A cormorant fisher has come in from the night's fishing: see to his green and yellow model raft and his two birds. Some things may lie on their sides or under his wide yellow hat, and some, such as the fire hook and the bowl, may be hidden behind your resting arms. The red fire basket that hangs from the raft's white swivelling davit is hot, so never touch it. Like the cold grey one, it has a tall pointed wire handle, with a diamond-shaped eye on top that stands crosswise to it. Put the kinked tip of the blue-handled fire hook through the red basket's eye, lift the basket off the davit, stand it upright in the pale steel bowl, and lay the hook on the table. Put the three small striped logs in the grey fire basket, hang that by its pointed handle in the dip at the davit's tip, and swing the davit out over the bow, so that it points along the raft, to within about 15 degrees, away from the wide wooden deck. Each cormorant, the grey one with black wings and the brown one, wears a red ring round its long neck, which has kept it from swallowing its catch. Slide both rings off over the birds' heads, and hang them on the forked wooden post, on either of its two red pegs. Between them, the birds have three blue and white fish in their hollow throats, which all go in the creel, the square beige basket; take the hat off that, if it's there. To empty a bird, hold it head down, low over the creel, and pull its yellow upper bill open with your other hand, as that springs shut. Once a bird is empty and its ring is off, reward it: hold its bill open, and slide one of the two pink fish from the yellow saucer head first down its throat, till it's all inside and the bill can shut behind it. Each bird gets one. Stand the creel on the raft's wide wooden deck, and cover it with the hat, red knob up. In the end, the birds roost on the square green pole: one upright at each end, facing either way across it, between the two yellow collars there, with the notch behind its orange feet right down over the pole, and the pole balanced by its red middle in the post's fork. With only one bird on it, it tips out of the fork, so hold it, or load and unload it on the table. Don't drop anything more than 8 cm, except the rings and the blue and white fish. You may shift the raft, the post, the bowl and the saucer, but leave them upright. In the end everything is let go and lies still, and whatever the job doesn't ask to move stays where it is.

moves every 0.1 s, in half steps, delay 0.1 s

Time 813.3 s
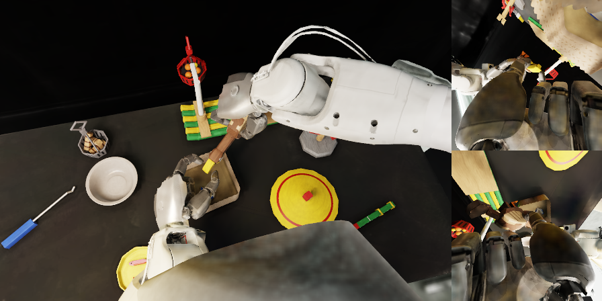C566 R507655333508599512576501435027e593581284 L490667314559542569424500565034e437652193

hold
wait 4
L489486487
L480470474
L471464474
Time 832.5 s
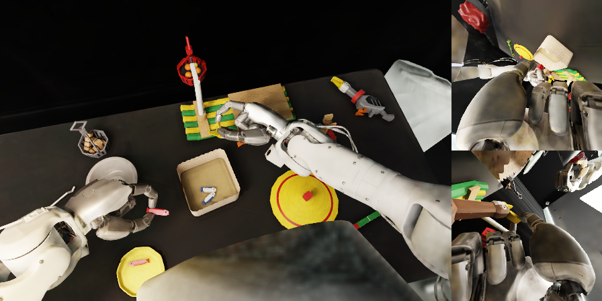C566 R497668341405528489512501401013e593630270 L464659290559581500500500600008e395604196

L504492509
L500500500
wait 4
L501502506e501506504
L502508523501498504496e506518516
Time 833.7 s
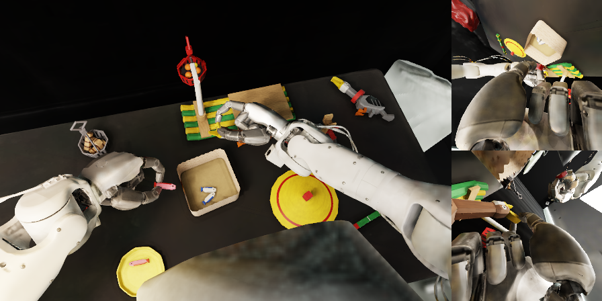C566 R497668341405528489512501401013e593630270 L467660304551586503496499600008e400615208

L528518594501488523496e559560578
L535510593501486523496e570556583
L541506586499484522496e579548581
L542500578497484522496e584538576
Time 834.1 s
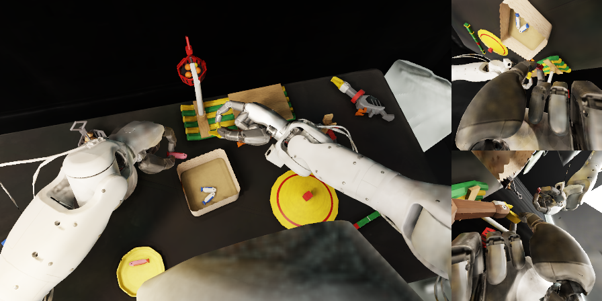C566 R497668341405528489512501401013e593630270 L472664324534594507485498599007e413627224

L545494567497486520496e584528570
L545492552498488518496e576518558
L540490539498490516496e567510545
L531490526497494514496e553506534
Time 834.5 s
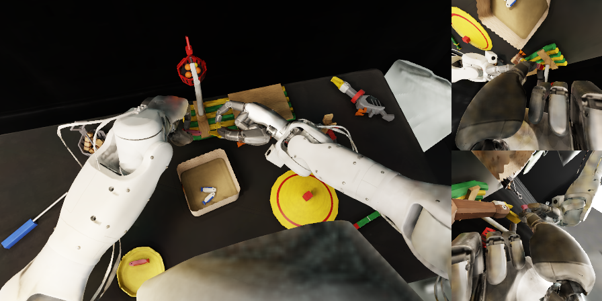C566 R497668341405528489512501401013e593630270 L480663337519598508475497597007e429632237

L519494515498496508496e532502520
L509498506e511500507
L500500500
hold
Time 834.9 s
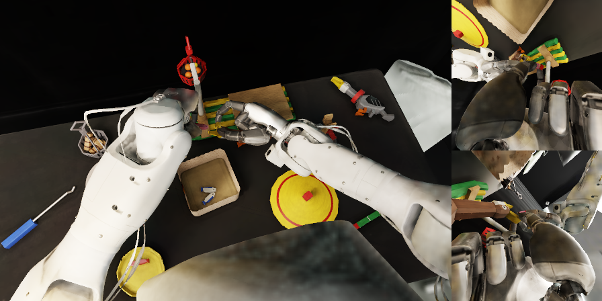C566 R497668341405528489512501401013e593630270 L484662340514599507472497596007e435633241

hold
hold
L501502502
L504504501
L506506501
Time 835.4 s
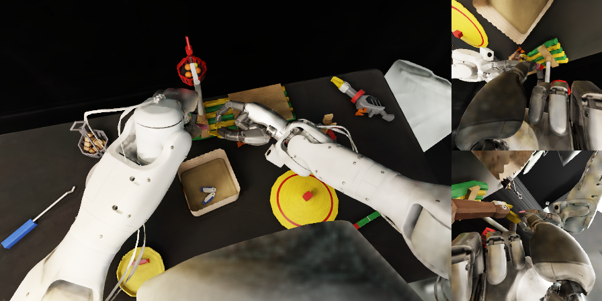C566 R497668341405528489512501401013e593630270 L484663340514599507472497596007e436633241

L504506501
L504506501502498500496e516514494
L504504501e518516494
L509506498
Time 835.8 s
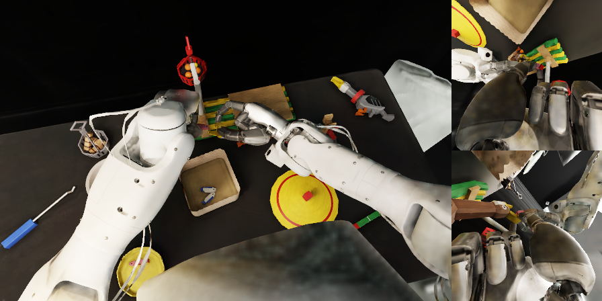C566 R497668341405528489512501401013e593630270 L484664340513599508471496596007e437634241

L506506499
L506506501
L506506501
L506506499500498500496e516512496
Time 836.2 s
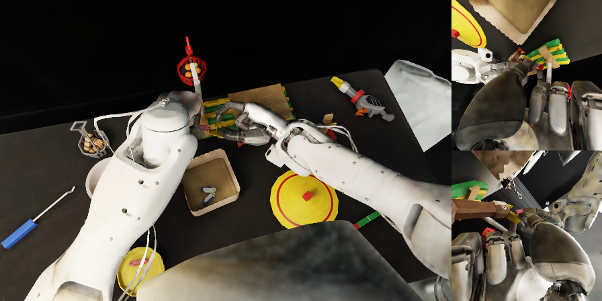C566 R497668341405528489512501401013e593630270 L485665340513599508471496596007e439635241

L504504501e516512494
L506504499
L504506499
L504506499
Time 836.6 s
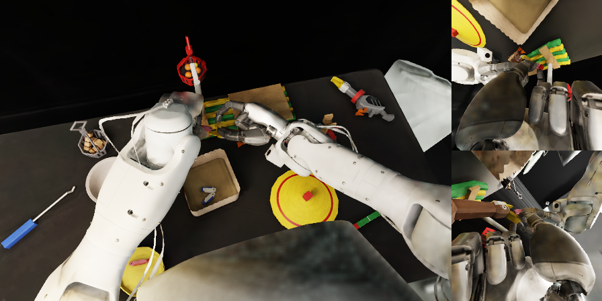C566 R497668341405528489512501401013e593630270 L486666340513599508470496595007e441637240

L506506501502498500496
L506506501
L504504501
L502504500
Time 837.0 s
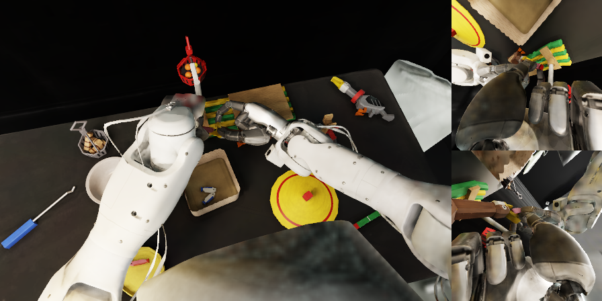C566 R497668341405528489512501401013e593630270 L487667340513599509469495595007e442637240

L504506501
L506506501
L506506499
L506506499502498500496
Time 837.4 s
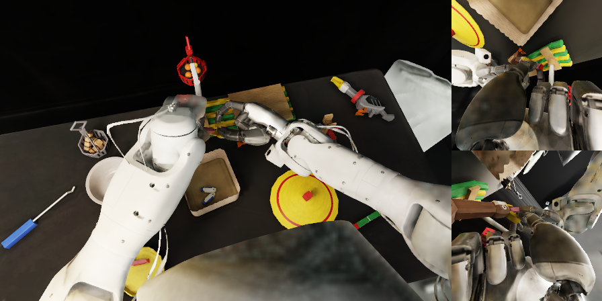C566 R497668341405528489512501401013e593630270 L488668340513599509469495595007e442638240

L504504501
L504504501
L506504501
L508504502
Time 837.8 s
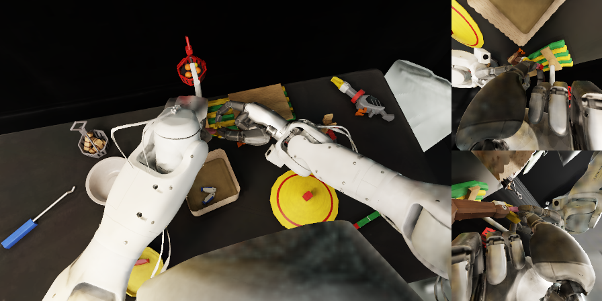C566 R497668341405528489512501401013e593630270 L489669340513599510468495595007e443638240

L506504501
L506504501
L504502501
hold
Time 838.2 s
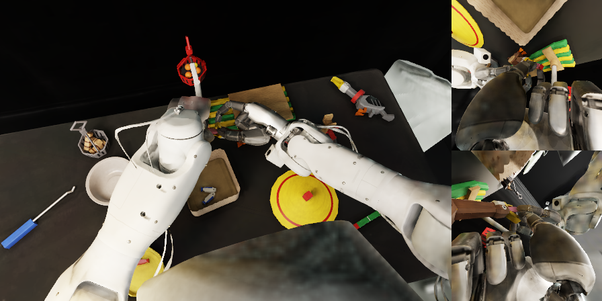C566 R497668341405528489512501401013e593630270 L490670341513599510469495595007e444638240

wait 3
L500502500500500500514
L500502500500500500512
L500500500500500500509
hold
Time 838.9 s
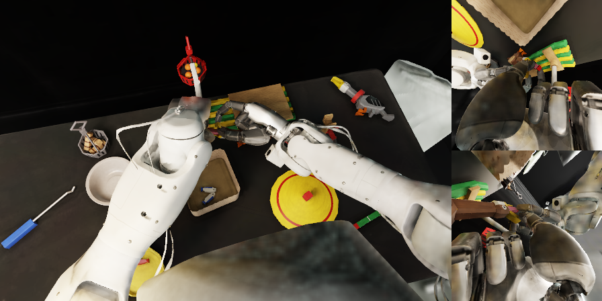C566 R497668341405528489512501401013e593630270 L490670341512599510468495595014e444638240

hold
hold
hold
hold
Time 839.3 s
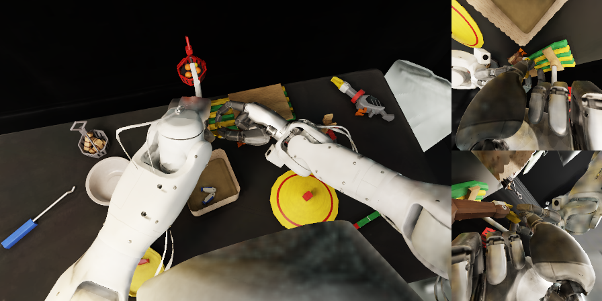C566 R497668341405528489512501401013e593630270 L490670341512599510468495595014e444638240

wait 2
L481480495
L461460490
L441440488
L434426484
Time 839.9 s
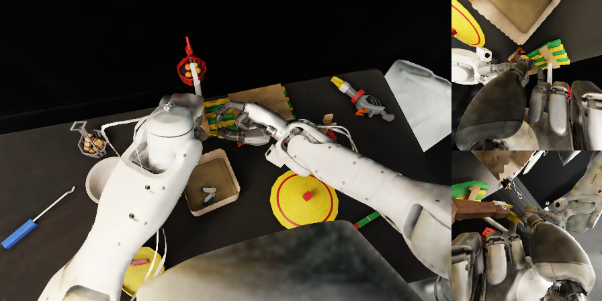C566 R497668341405528489512501401013e593630270 L485664339513599510469495595014e440638239

L461456492
L490492500
hold
hold
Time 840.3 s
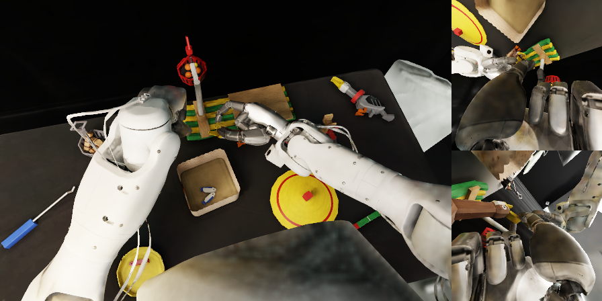C566 R497668341405528489512501401013e593629270 L478657338512599510468494595014e436636238

hold
R496500501502500484490
R492502500506502468490
R494502499509502465490
R494504499509500465490
R494504501509500465490
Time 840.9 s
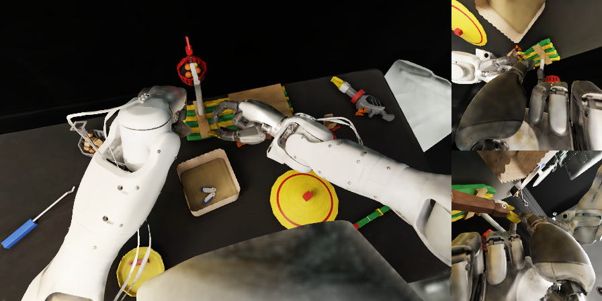C566 R495668341413548491512502401013e596624273 L478657338512599510468494595014e436636238

R494504499509500465490
R498502500505500481490
R498502500504500483490
R496506499506502475490
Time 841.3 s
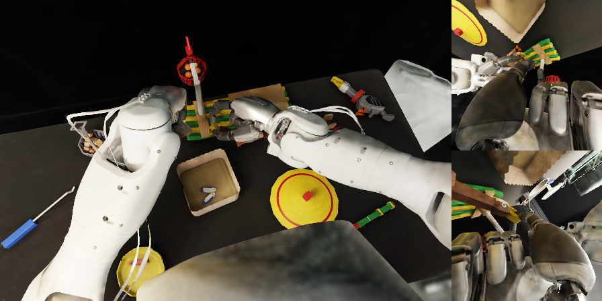C566 R494669341425566494513505401013e597618275 L478657338512599510468494595014e436636238

R496504499505500479490
R497504497505500479490
R496504499506500475490
R496504499506500477490
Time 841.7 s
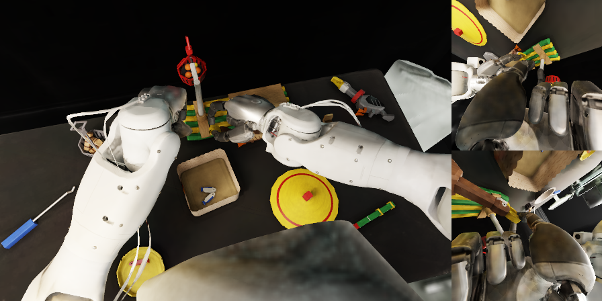C566 R493670341438578497513507401013e596614278 L478657338512599510468494595014e436636238

R496504499506500477490
R496506499504500474490
R496506499505500479490
R496506499505500479490
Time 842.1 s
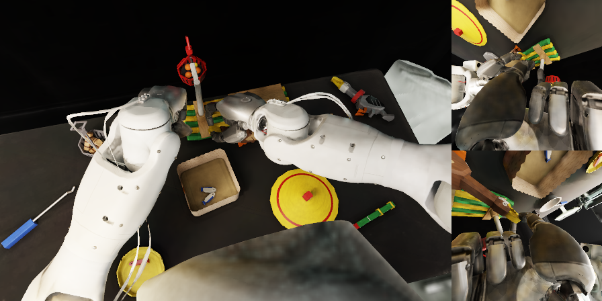C566 R492671340453588501514509401013e593611280 L478657338512599510468494595014e436636238

R496506499506500475490
R497504497506500477490
R499502498503500488490
hold
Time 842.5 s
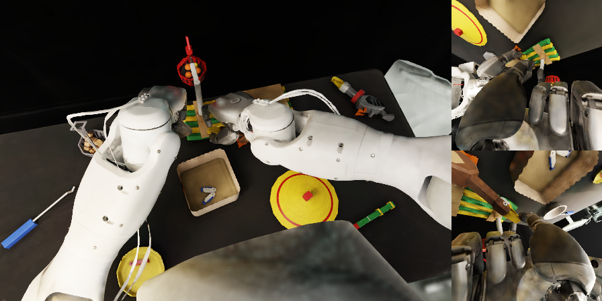C566 R491672340467594504516510402013e590608282 L478657338512599510468494595014e436636238

hold
hold
R502500500500500498530
R500500500500500500530
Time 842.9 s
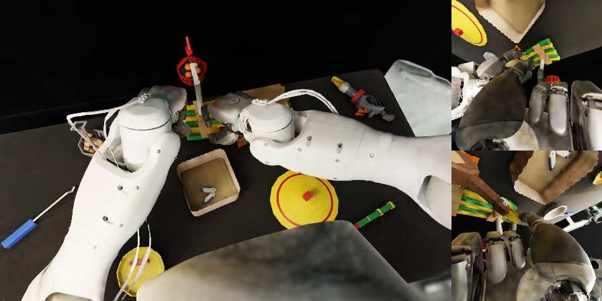C566 R491672340468595505516510402014e589608282 L478657338512599510468494595014e436636238

R500502500500500500521
hold
hold
hold
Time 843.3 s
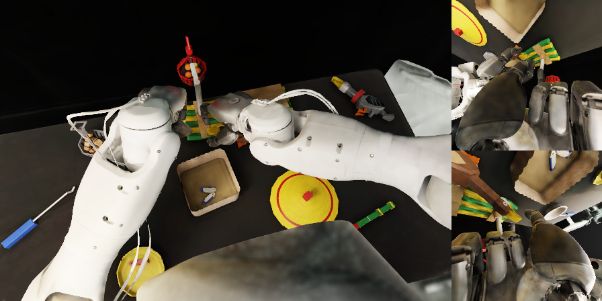C566 R492672340468595505516510402037e590607282 L478657338512599510468494595014e436636238

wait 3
R504478499
R508458500
R523446506
R537446507
R547444512
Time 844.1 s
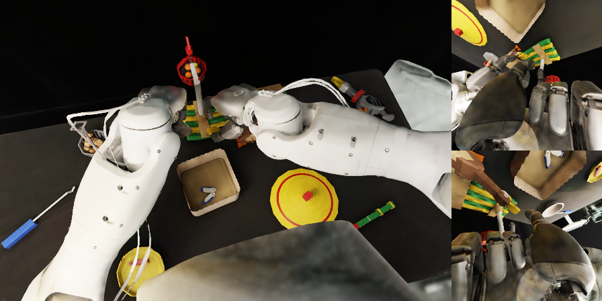C566 R495663340468595505516510402037e594604282 L478657338512599510468494595014e436636238

R550442512
R529466509
R507490504
hold
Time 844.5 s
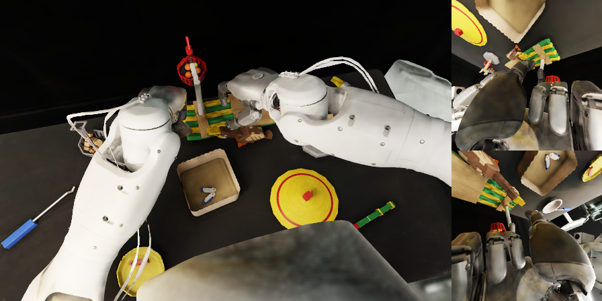C566 R503654342468595505516510402037e601600280 L478657338512599510468494595014e436636238

hold
R508502516501506502500e502508499
R536506562504522509500e506526493
R585516616509544515500e510548484
R645536647511562513500e514562475
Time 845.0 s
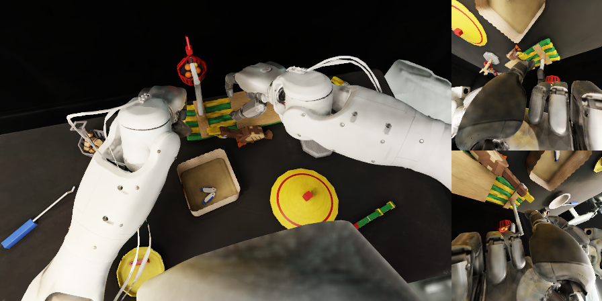C566 R508655352464593511503513401037e601604279 L478657338512599510468494595014e436636238

R703566645510572511500e519570466
R755592619507578506500e521572458
R781610571503578497500e522564454
R776612525500570492500e521554456
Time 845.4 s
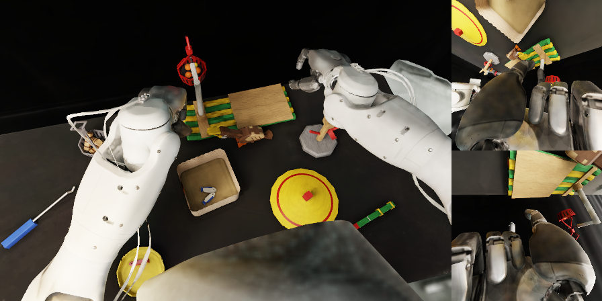C566 R556671380473589536450519415037e605617271 L478657338512599510468494595014e436636238

R727592492498554491500e518540461
R640556485498532493500e510522476
R549520492500510498500e504508493
R506502499
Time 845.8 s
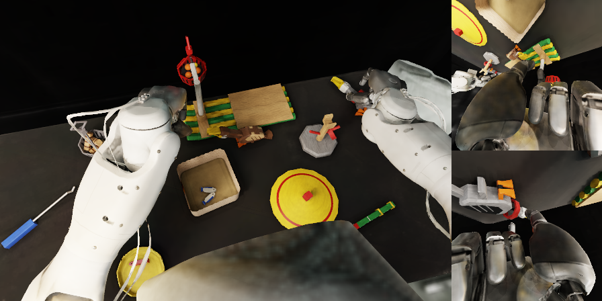C566 R595687380491591541427522436037e608625265 L478657338512599510468494595014e436636238

hold
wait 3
R499510504e490502506
R497530512e469508515
R492540517e453512521
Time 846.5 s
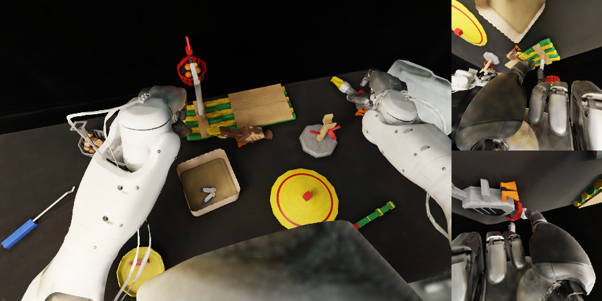C566 R596689381491590542426522436037e607625265 L478657338512599510468494595014e436636238

R491530512e461508517
R495512505e484502508
hold
hold
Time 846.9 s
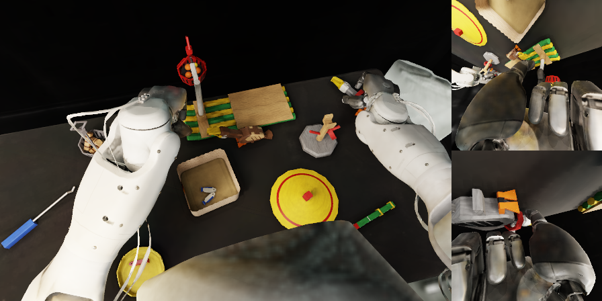C566 R595694383490590542426522436037e601627268 L478657338512599510468494595014e436636238

hold
hold
R500500500500500498461
R500500500500500498461
R500500500500500500487
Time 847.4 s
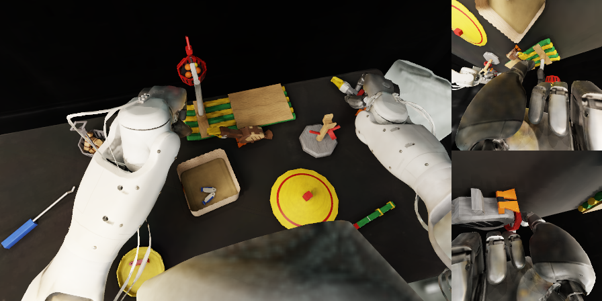C566 R595694383491590542427522436016e601627268 L478657338512599510468494595014e436636238

R500500500500500500487
R498500500500500500487
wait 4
R500478500
R500454500
R506440501
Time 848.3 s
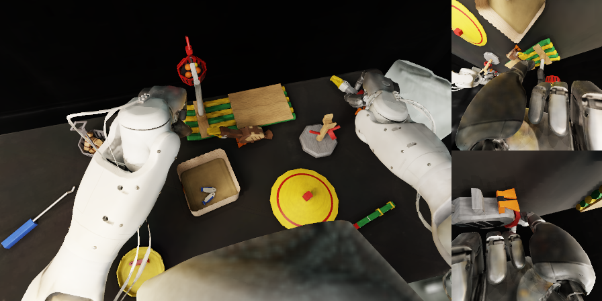C566 R594691383491590542427522436016e603626268 L478657338512599510468494595014e436636238

R504434501
R504416501
R504404501
R504444501
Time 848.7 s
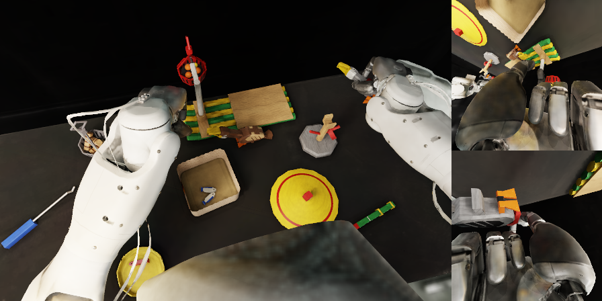C566 R594675383491590542427522436016e610621266 L478657338512599510468494595014e436636238

R504486501
hold
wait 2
R481496502500496500490e498498501
R428488499502480499490e494496507
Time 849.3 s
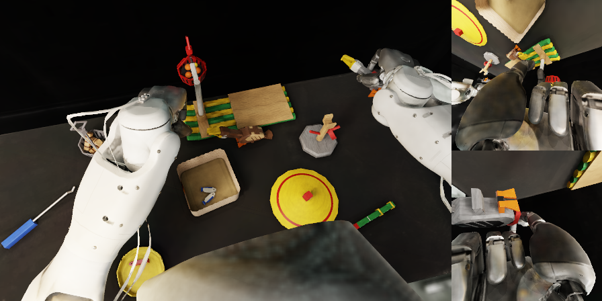C566 R594670383491590542427522436016e613619266 L478657338512599510468494595014e436636238

R358480490507458498490e493492511
R299474471509440498490e488488516
R258472436507426498490e485486521
R235474389507414498490e482482522
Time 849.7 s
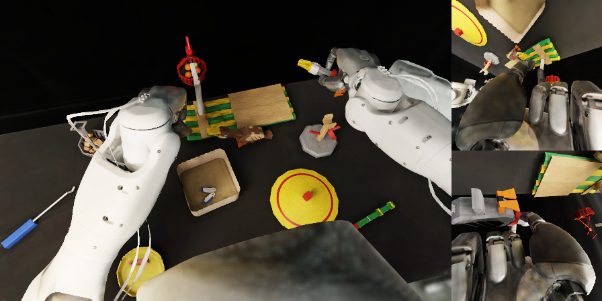C566 R559666378477589540455527415016e611617268 L478657338512599510468494595014e436636238

R242484342505408497490e482478522
R260492295501402494490e482476524
R303502262498404493490e482474522
R352510241495408495490e485474521
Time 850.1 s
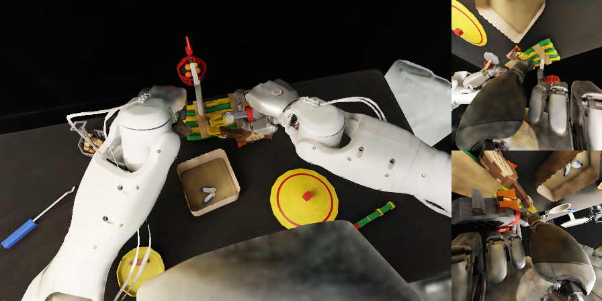C566 R505663339458589517523529407016e607612273 L478657338512599510468494595014e436636238

R405514244493416496490e485474517
R449512265491428496490e488476516
R480508299491440496490e488478514
R499506354493456496490e492484508
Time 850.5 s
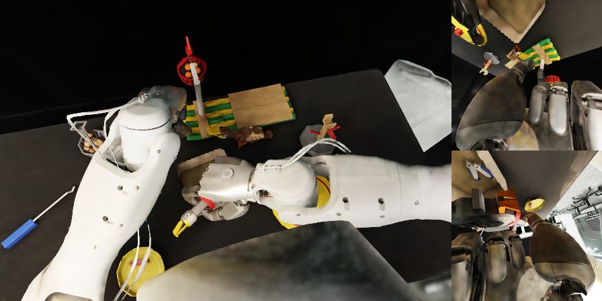C566 R487666286460591486573522435016e604607277 L478657338512599510468494595014e436636238

R506502419497474497490e495492505
R503500470499490498490e498496501
R499500496
hold
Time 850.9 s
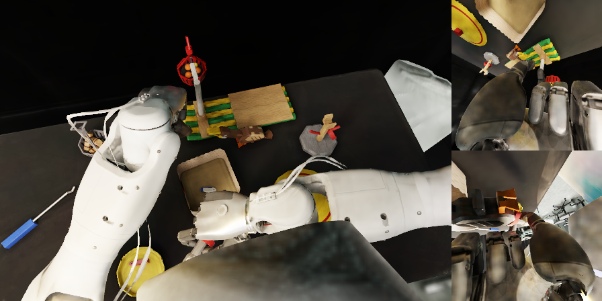C566 R487666270465591477583519447016e603606278 L478657338512599510468494595014e436636238

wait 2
R489542485e483518504
R474616448e447554507
R474624432e441560504
R488558458e471530499
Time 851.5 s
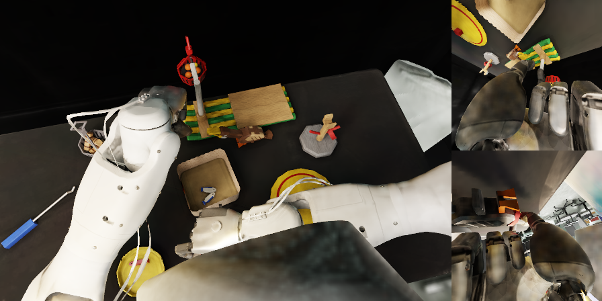C566 R484681264465591478583519447016e597611279 L478657338512599510468494595014e436636238

R496510491
hold
hold
hold
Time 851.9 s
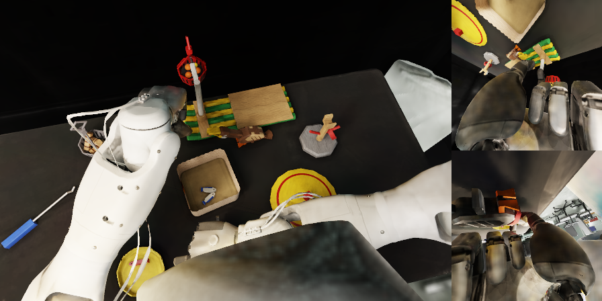C566 R483686261465591477583519447016e594615279 L478657338512599510468494595014e436636238

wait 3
R500514500e499508498
R500540502502502500490e489520495
R500544500e487520495
R500522498e492510498
R499504498
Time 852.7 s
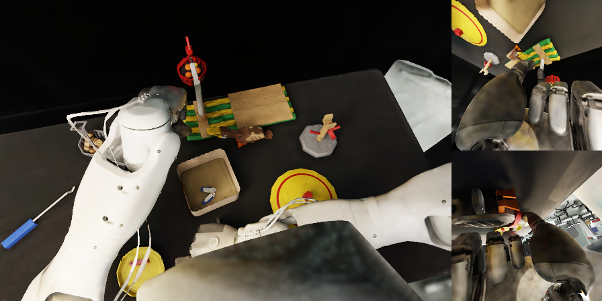C566 R483692261465591479582519446016e592617278 L478657338512599510468494595014e436636238

hold
hold
hold
hold
R502500500500502500527
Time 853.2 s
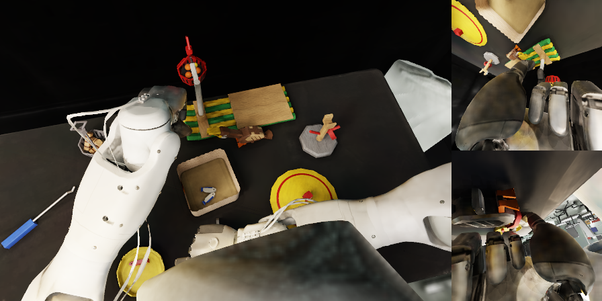C566 R482692261465591478582519447016e592618278 L478657338512599510468494595014e436636238

R502500500500502500527
R500500500500500500519
hold
hold
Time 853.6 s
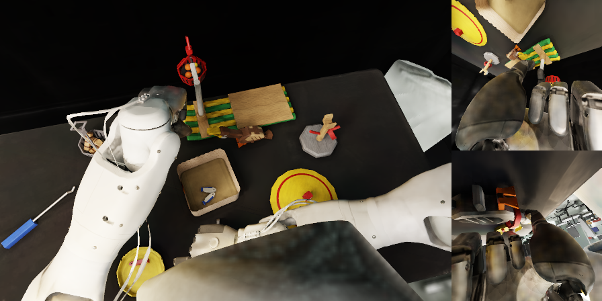C566 R482692261464591479582519446037e592617278 L478657338512599510468494595014e436636238

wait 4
R507474504
R515448508
R542440514
R566440516
